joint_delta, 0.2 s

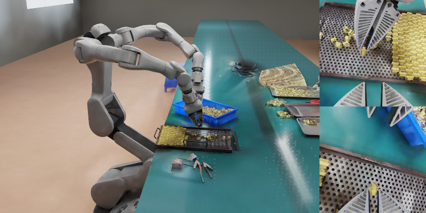R joints 12 -27 -114 -94 30 -28 37, 572 53 65, 23 34 -91, 84 40 36, 11. L joints -24 66 129 -100 -59 20 -44, 520 158 107, 12 -58 -81, -96 -27 6, 23. Camera 949 -1673 815, -32 88 -34, 94 34 0

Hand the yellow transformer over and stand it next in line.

R428332540309580416258494 L536425462571363567512501
